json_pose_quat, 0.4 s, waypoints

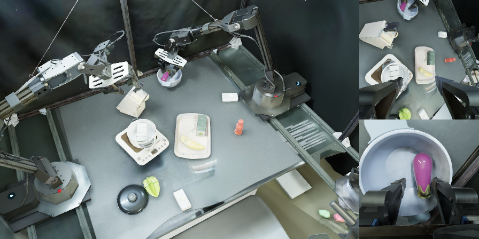R 351 -142 37, 13 8 -99, 82 55 15, 40. L 67 130 318, 12 -60 -79, -48 -73 49, 54. Camera -617 302 1005, 55 -29 -78, -46 -89 0
{"right": {"position": [0.351, -0.142, 0.037], "rotation": [0.038, 0.469, 0.880, 0.065], "gripper": 0.040}, "left": {"position": [0.067, 0.130, 0.318], "rotation": [0.295, 0.921, -0.218, 0.133], "gripper": 0.054}}

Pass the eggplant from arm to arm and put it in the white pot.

{"right": {"position": [0.348, -0.145, 0.030], "rotation": [0.035, 0.472, 0.879, 0.055], "gripper": 0.039}, "left": {"rotation": [0.296, 0.921, -0.218, 0.132]}}
